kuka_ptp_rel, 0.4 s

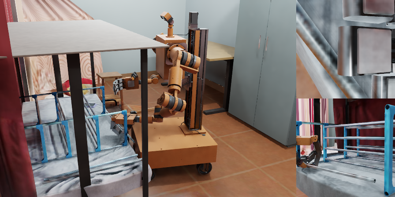R joints 54 -69 -85 -94 19 -27 90, 321 -323 216, -5 99 12, -59 -12 80, 114, tips -130 -31 146, -225 -161 109, -204 -194 105, -174 -219 94. L joints -110 -47 -5 98 84 -55 57, 431 274 26, -15 -2 -99, 89 43 -15, 0, tips -139 69 118, -121 91 111, -67 84 91, -45 108 83. Torso joints 358. Base. Camera 586 2128 964, -17 -92 -34, -98 18 0

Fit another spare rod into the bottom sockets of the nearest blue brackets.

R: GRIP(113.6)
L: PTP_REL {A1 -0.66, A2 -1.07, A3 -0.24, A4 -2.39, A5 0.62, A6 1.23, A7 -1.33}
